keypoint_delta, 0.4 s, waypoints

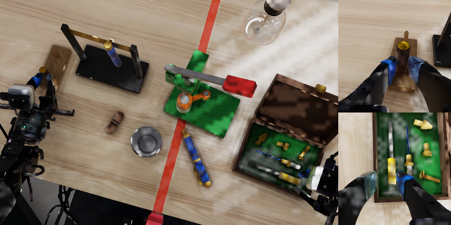R 267 755 25, -54 80 27, 40 -3 91, 24. L -277 776 259, 11 23 97, 99 1 -11, 15. Camera 818, 0 98 22, 100 0 0

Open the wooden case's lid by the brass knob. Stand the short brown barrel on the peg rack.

R499514503501500504496499496 L500500500485500502515500498
